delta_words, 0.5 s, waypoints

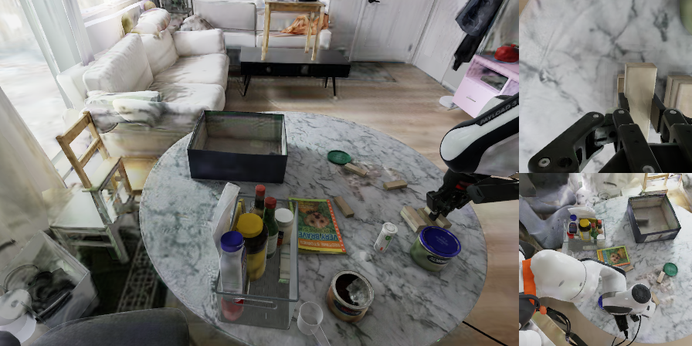R 526 552 526, 0 100 -1, -98 0 -18, 25. Camera 597, 3 63 78, 100 -5 0

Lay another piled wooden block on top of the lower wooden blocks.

R right 1 down 16 away 18 tipaway 2 cw 1 close 25
